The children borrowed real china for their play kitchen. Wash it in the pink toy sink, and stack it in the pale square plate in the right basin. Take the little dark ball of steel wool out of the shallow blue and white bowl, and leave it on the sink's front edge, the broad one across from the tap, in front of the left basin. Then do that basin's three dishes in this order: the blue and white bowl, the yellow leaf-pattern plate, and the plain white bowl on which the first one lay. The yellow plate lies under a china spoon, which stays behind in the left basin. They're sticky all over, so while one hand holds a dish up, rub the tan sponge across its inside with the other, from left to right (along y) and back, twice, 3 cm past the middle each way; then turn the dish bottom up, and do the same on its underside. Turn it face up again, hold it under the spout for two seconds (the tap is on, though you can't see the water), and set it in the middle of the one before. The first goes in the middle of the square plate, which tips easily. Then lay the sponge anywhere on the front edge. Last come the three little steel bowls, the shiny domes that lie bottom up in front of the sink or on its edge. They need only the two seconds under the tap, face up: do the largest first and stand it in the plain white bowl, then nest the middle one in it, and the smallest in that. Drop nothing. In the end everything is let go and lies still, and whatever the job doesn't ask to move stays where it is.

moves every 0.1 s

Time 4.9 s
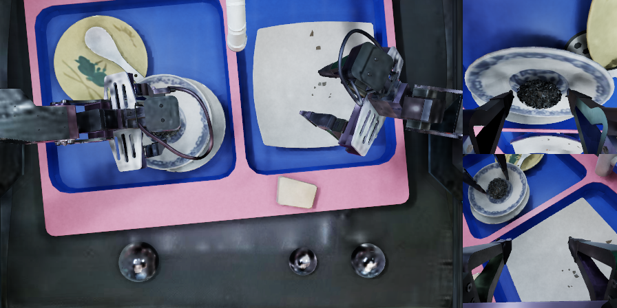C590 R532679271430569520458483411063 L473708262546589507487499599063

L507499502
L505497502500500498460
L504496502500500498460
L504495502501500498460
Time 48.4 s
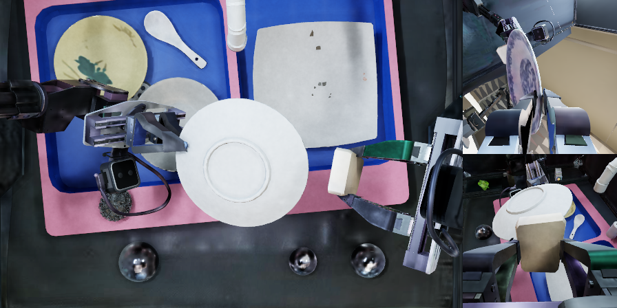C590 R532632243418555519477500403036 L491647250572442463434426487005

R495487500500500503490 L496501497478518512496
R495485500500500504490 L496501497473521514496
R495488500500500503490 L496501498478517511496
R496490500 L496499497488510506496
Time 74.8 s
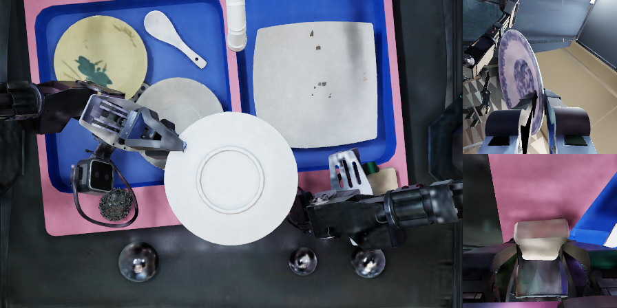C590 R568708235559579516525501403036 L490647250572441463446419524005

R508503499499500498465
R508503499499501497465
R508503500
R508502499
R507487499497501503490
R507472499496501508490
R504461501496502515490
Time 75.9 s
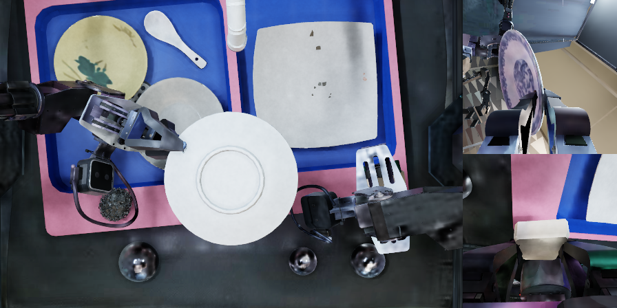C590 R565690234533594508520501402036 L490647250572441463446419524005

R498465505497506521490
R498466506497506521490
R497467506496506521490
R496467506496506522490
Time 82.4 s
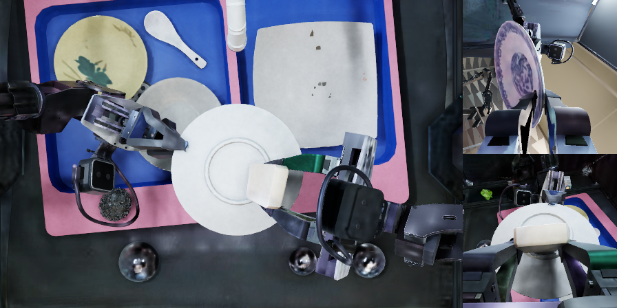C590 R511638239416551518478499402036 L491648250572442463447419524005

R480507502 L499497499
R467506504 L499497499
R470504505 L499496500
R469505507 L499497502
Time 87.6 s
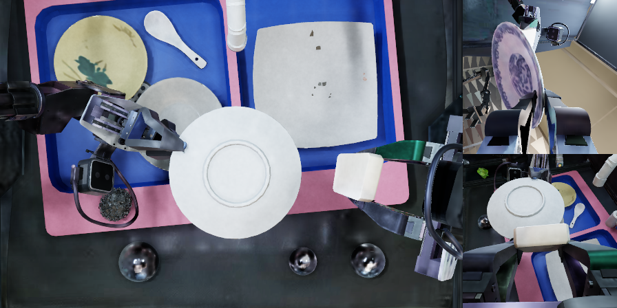C590 R535628242425564517477499403036 L490647250572441463446419524005

R511504502
R511505501
R508504500
R505505501
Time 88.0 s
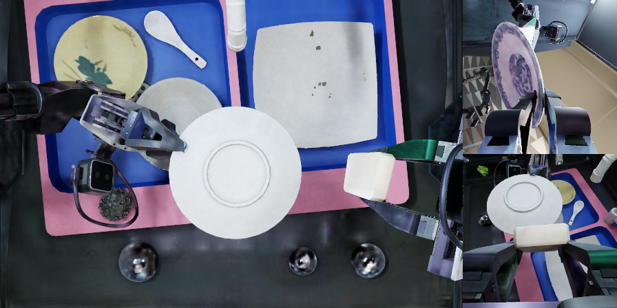C590 R537628242426565517477499403036 L490647250572441463446419524005

R503505502
R502506501
R502506501
R502506501
R502505501
R502504501
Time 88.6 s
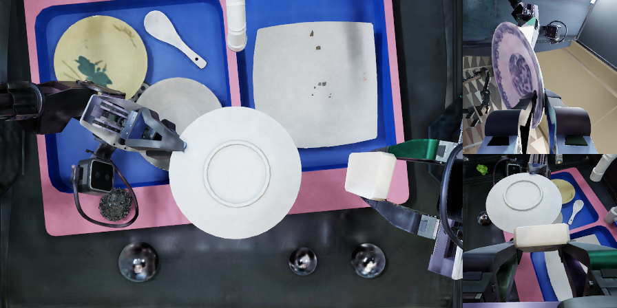C590 R538628242426565517477499403036 L490647250572441463446419524005

R501503501
R501503501
R501504501
R501503500
R501503501
R501503501
R501503501
R501503501
R501503501
R501503501
R501502501
R501502501
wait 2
R500502501
L500500500516487492495
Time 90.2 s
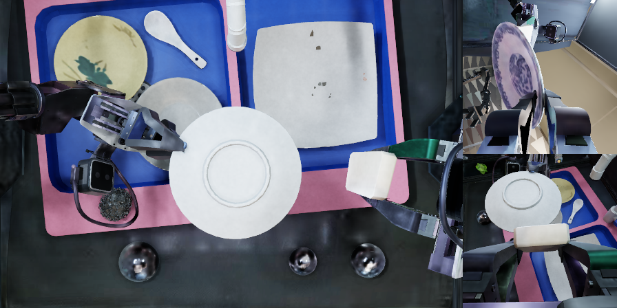C590 R538629243426565517477499403036 L490647250572441463444420520005

L500501500533474484495
L500501500542466479495
L500500501543465478495
L501500501543466478495
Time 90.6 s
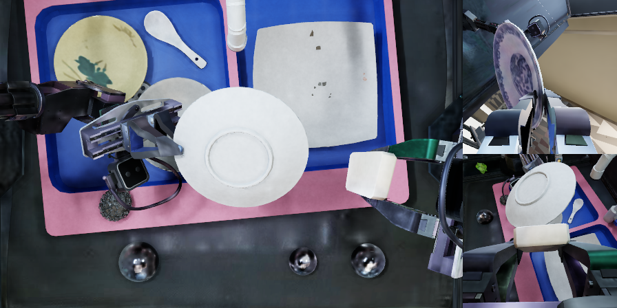C590 R538629242426565517477499403036 L490646250572442462431442456005

L501502501544466478496
L501502500544466478496
L501503501544465478496
L502503503544464478496
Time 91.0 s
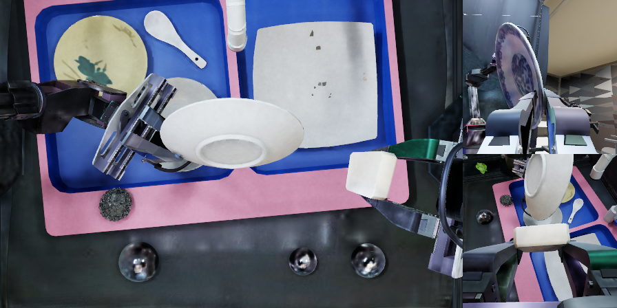C590 R538629243426565517477499403036 L489645248573443462454500411005

L502504503544465478496
L502504503544465479496
L502504503544464478496
L502503502544465478496
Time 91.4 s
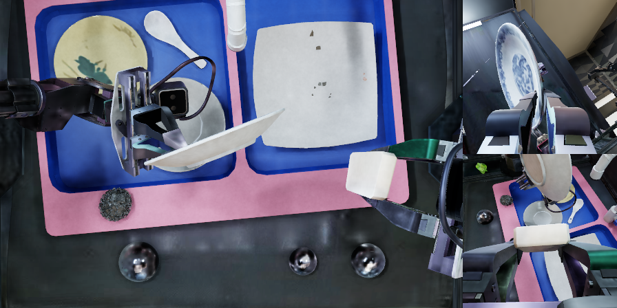C590 R538629242426565517477499403036 L489646248574444464496551414005

L501502502544465478496
L501501502544465477496
L501501503545464477496
L500505505531477491496
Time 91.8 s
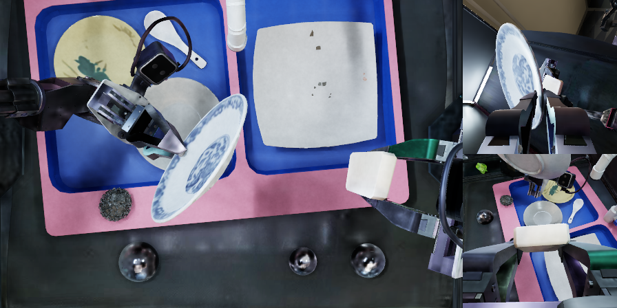C590 R538629242426565517477499403036 L489647248575443465545581463004

L500510508517489504496
L500516513510493515496
L500521513510494519496
L499523514510495522496
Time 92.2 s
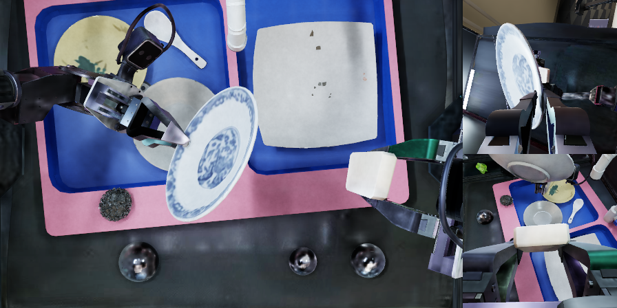C590 R538629242426565517477499403036 L490651251584458465537591482004

L499524513510495522496
L498524514510495522496
L498525513510495522496
L498524517510495522496
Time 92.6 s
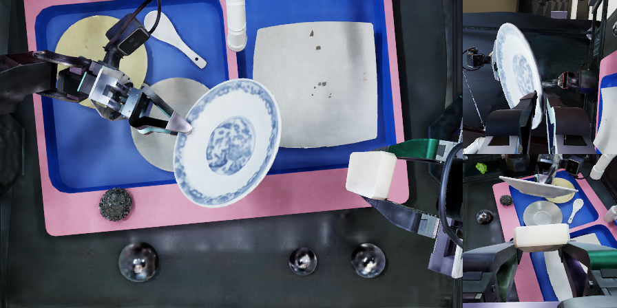C590 R538629243426565517477499403036 L490659256594490467508599493004

L499522519510495522496
L500517527510494521496
L501512533511495520496
L501508540512495520496
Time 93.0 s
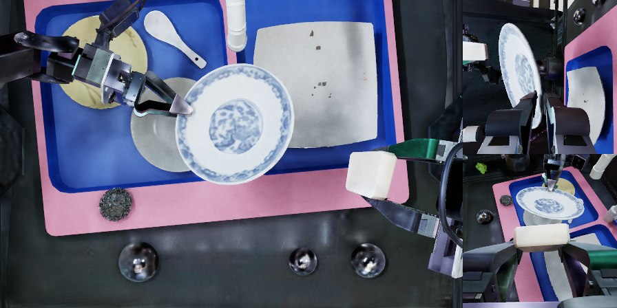C590 R538629243426565517477499403036 L490666263594519472480598500004

L502505543512496519496
L502501533510497513496
L501500528509498510496
L501499526508498509496
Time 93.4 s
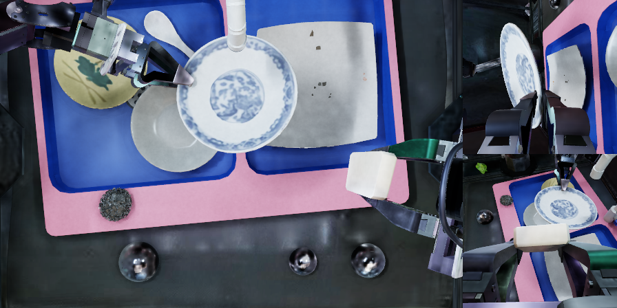C590 R538629243426565517477499403036 L490667273589538477462592506004

L502497527507498508496
L502498525507498507496
L502500521506499506496
L503503515504499504496
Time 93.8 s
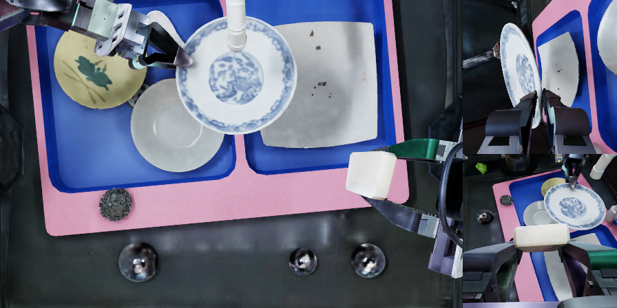C590 R538629242426565517477499403036 L489666279586547480454588510004

L503503513503499503496
L503502514503499503496
L503502515503499503496
L503502516503498504496
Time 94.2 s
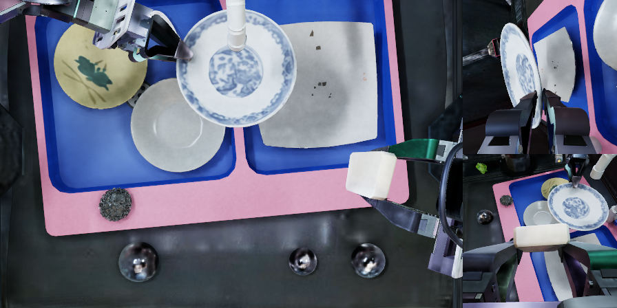C590 R538629242426565517477499403036 L489667281584550481451586511004

L503502515503498504496
L503501513503499502496
L503501510503499501496
L502501509
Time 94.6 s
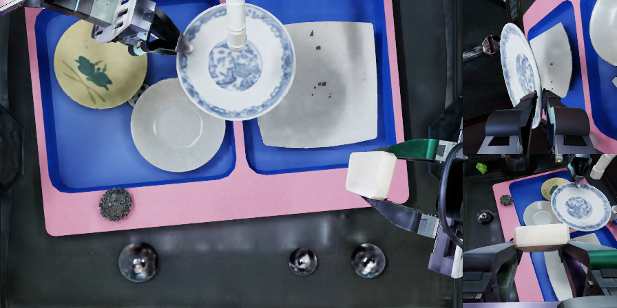C590 R538629242426565517477499403036 L489667284582554482447584511004

L503502507
L503501507
L503500507
L504500507
L503500506
L503500506
L503501507
L503500506
L504500507
L503500506
L503500506
L503501506
L504500506
L504500507
L504500507
L503501506
L503501506
L503500506
L503501506
L503501506
L503501506
L503501506
L503501506
L503501506
L503501507
L503501507
L503501506
L503501506
L504500506
L503501506
L508505505
L513511505502499501496
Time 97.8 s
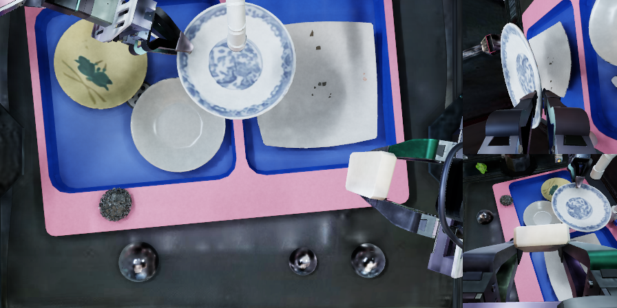C590 R538629243426565517477499403036 L490668284582554483447584511004

L523519501502500502496
L530526497503501503496
L531525495503501502496
L531525495503501502496
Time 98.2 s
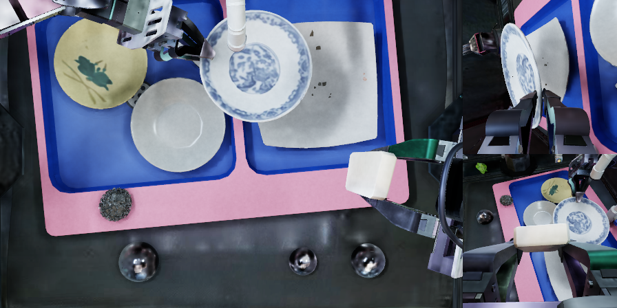C590 R538629243426565517477499403036 L498676283580558483443582511004

L533527497503500503496
L534529497503501503496
L524520497503501502496
L524519497503501502496
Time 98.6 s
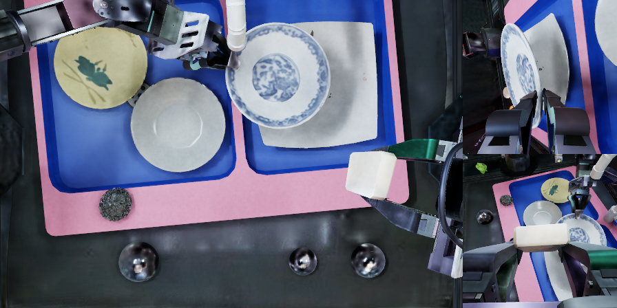C590 R538629243426565517477499403036 L506684282578561483440579512004

L529520499503500501496
L533525498503500502496
L535524497
L535522498
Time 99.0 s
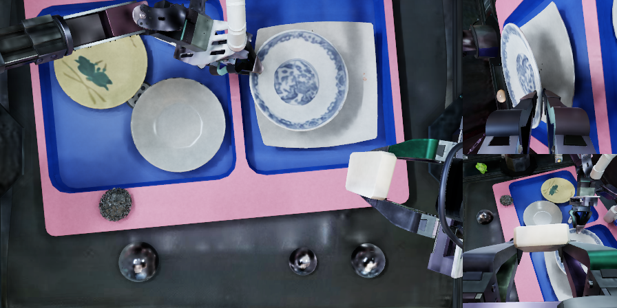C590 R538629243426565517477499403036 L517693281576563484438578512004

L531518499
L526515501
L521513501503501499496
L518511501503501499496
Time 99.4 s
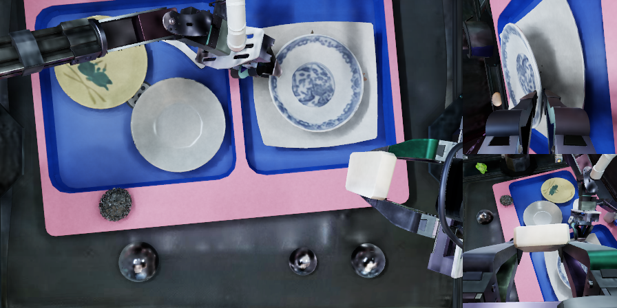C590 R538629243426565517477499403036 L524699281576564484437577511004

L513507501503501499496
L509507500503501499496
L507505500503501498496
L506507501503501498496
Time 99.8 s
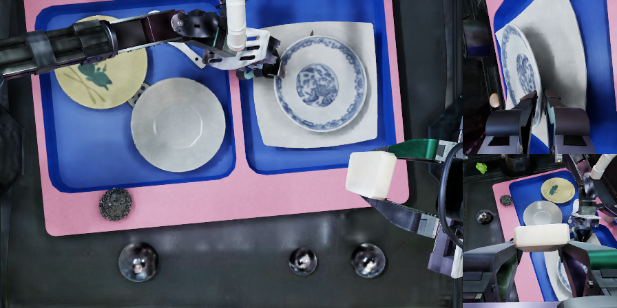C590 R538629243426565517477499403036 L526702281576563484438577511004

L505505501503501499496
L505505500503501499496
L505507500503501499496
L505506501503501499496
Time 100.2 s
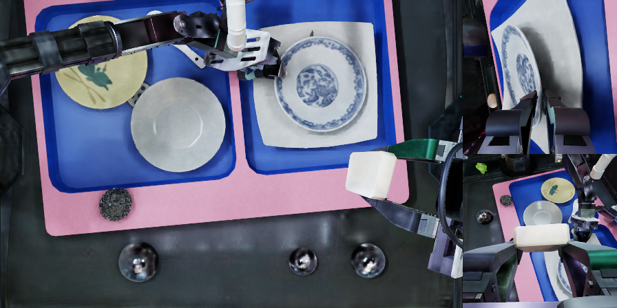C590 R538629243426565517477499403036 L526705281576563484438577511004

L505503500503501499496
L505499500503502498496
L505498499503502498496
L504498500503501499496
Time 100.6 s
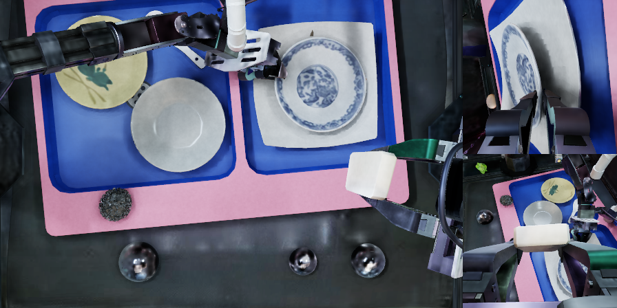C590 R538629243426565517477499403036 L527705281576563484438578511004

L503499500503501499496
L503499500503502499496
L503498500503501499496
L503498500503501499496
L504499500503501499496
L504498500503501499496
L503498499503502499496
L503498499503502499496
L504498500503501499496
L503498500503501499496
L503498500503501499514
L503498500503501499512
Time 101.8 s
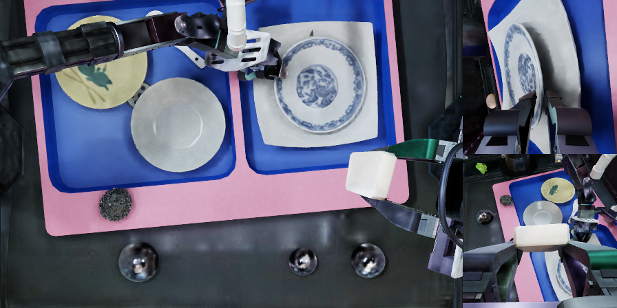C590 R538629243426565517477499403036 L527705281576563484438577511011

L503498499503502499509
L503498500503502499500
L497493501503502499500
L492489503503501499500
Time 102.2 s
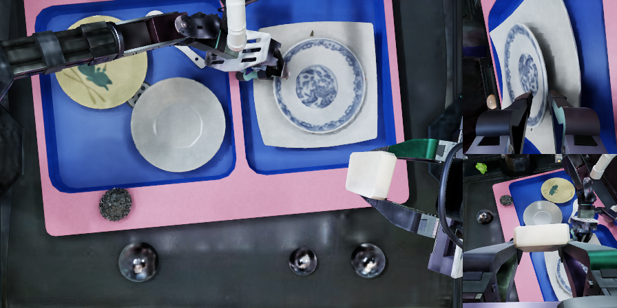C590 R538629243426565517477499403036 L526705281576563484438577512016

L480480505503500499500
L470472508503499499500
L467474509501493500500
L467482507500488501500
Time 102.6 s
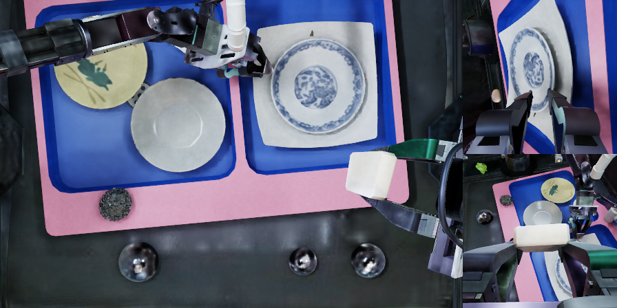C590 R538629243426565517477499403036 L519698281576563485438578510016

L468492501500484503500
L470497498499481504500
L470500493499480504500
L470500491500480504500
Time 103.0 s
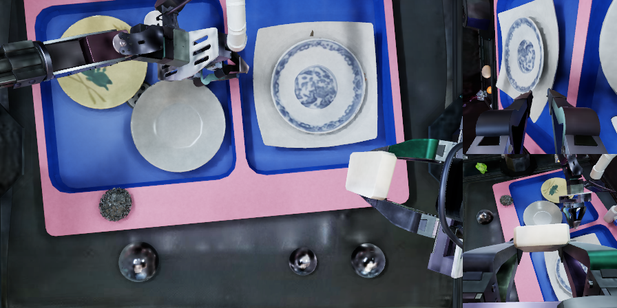C590 R538629243426565517477499403036 L508695281575566502435575487016

L469500491500480503505
L468501493501480502505
L466502493501480501505
L465502492501480501500
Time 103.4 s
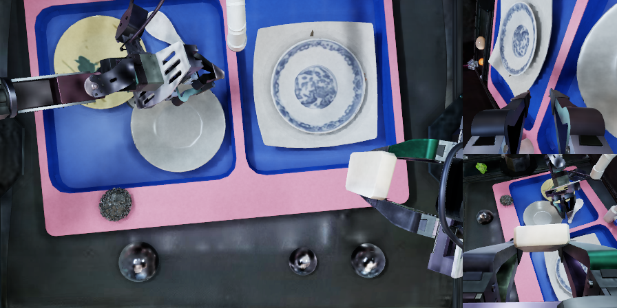C590 R538629243426565517477499403036 L498694278572566520441574468022

L463502492502480499500
L461504492502479499500
L460503492503480498500
L459503492503481497500
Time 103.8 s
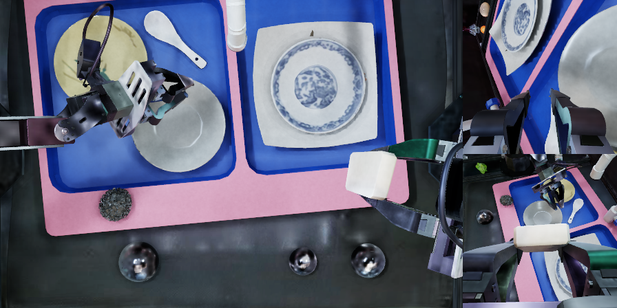C590 R538629243426565517477499403036 L486693274567564537456575451022

L456503493504480499505
L455504492505480501505
L468505495504487502500
L468505496503487504500
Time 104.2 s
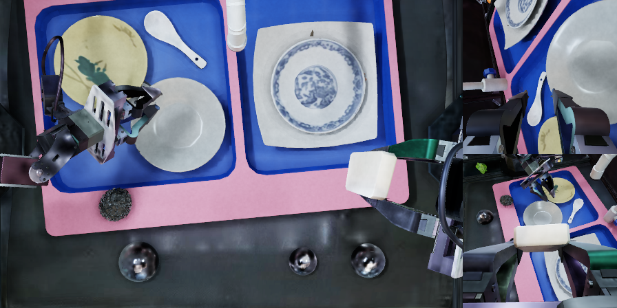C590 R538629243426565517477499403036 L474692271560562551470576443027

L462505497504483506500
L458503493504480508500
L458504492503480510500
L461503495503480512505
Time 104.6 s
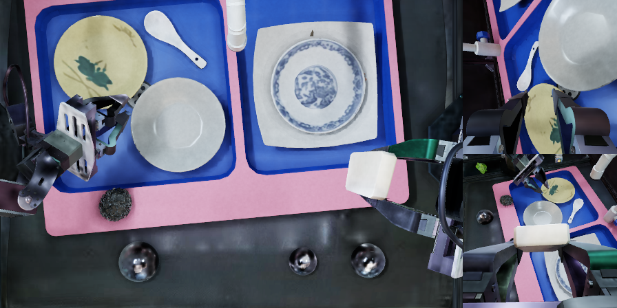C590 R538629243426565517477499403036 L461693268541566563481574435028

L465501495502480512505
L468503495502482513500
L470506495502483514500
L475515496503489511500
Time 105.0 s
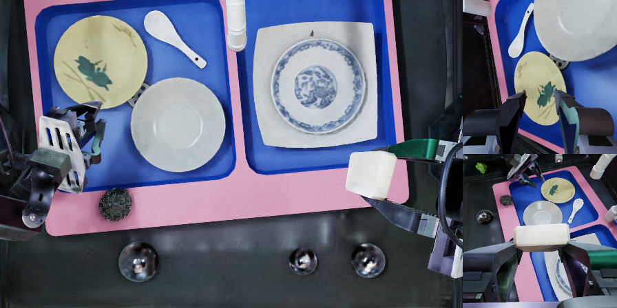C590 R538629243426565517477499403036 L451694265519571568489570430031

L480521497504495508500
L484522498504498506500
L485521501504500506500
L487517502504501506500
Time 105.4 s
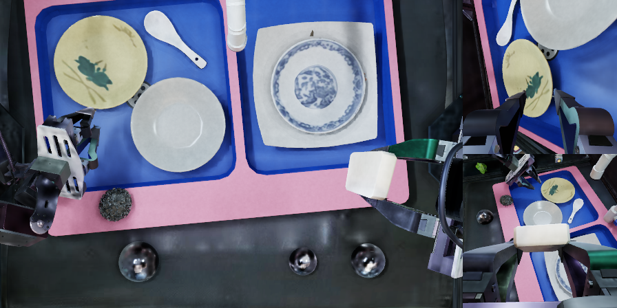C590 R538629243426565517477499403036 L447700263514572568492570429031

L488515503504501506500
L489513504504501506500
L490512504505502505500
L490512503505502505500
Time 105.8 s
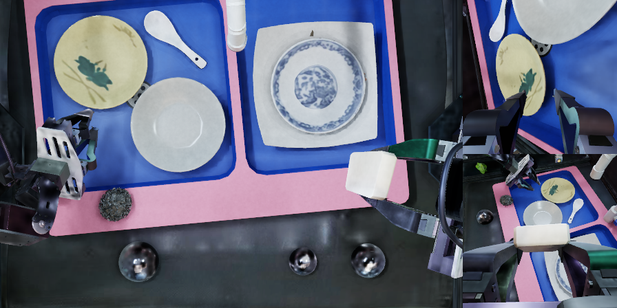C590 R538629243426565517477499403036 L445703263513572568492569428031

L491511503504503505500
L491511504504502505500
L492508505504502505500
L493505505505502505500
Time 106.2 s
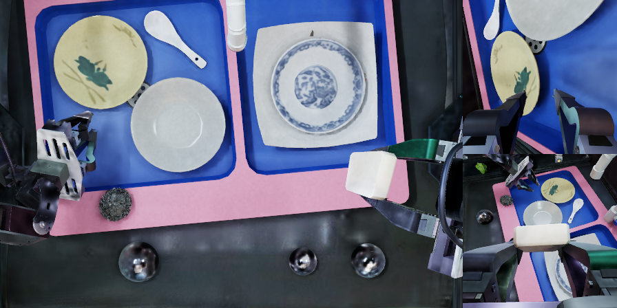C590 R538629243426565517477499403036 L444705262513572568492569428031

L494504505505502505500
L494504506505502505500
L494503506505502505500
L495502505504502504500
L494502506505502505500
L493503506505502505500
L495502505504502504500
L494503505504502505500
L494502506505502505500
L494502506505502505500
L494502506505502505500
L494502506505502505500
L494508511504502505500
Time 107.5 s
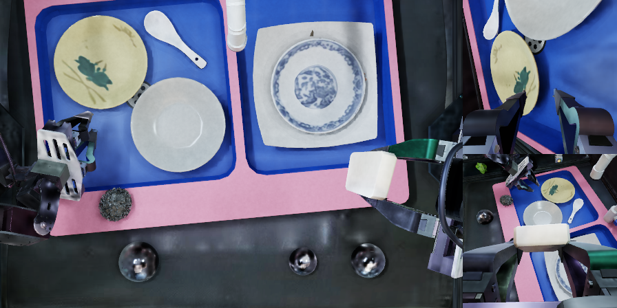C590 R538629243426565517477499403036 L444706262513572568491569428031

L494513516504502505500
L494519523505502505500
L493522528505501505500
L495518529504501505494
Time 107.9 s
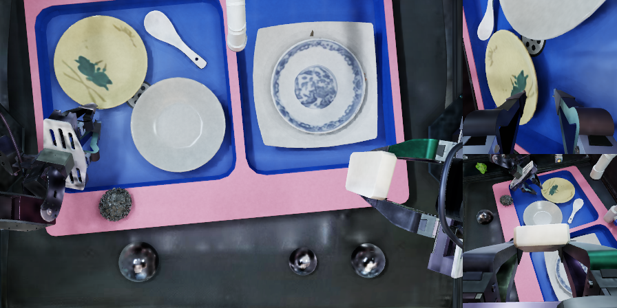C590 R538629243426565517477499403036 L445711267513572568491569429030

L495513530504501505494
L495509527504501505493
L495507524504502505500
L493505517504502505500
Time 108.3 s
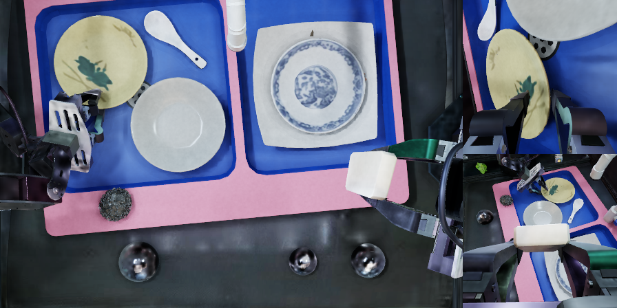C590 R538629243426565517477499403036 L446713274514572568491570429023

L491504512504501506500
L492504507504502506477
L492504507504501506477
L491504507504501506490
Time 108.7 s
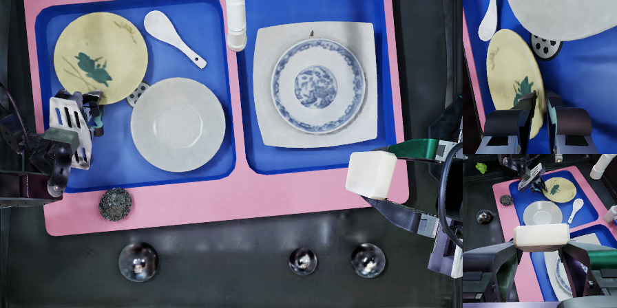C590 R538629243426565517477499403036 L446713275514571569491570429006

L492504506504501505494
L491504506503501505495
L491504506503501506495
L491497506503501506495
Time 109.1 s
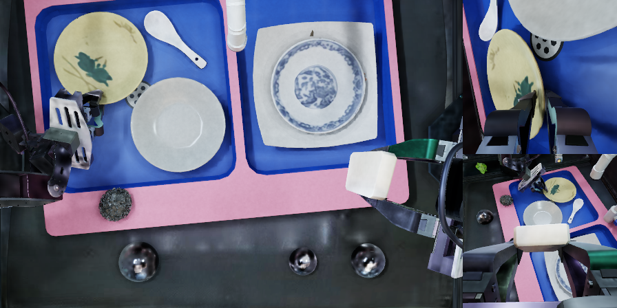C590 R538629243426565517477499403036 L446713275514571569491570429006

L492489506503502505495
L496477504504506504495
L501468501504510502496
L508463498505516500496
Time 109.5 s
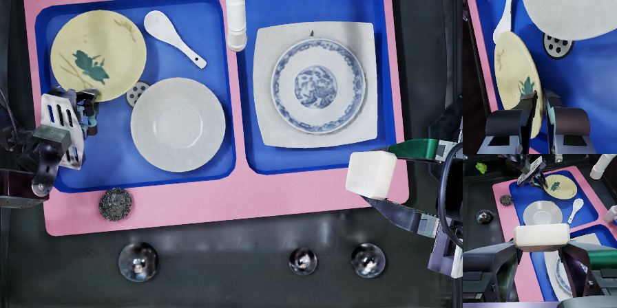C590 R538629243426565517477499403036 L447704275519571568486570430004

L513463494506521499496
L508477497506516501496
L508482497505516500496
L510483497504519499496
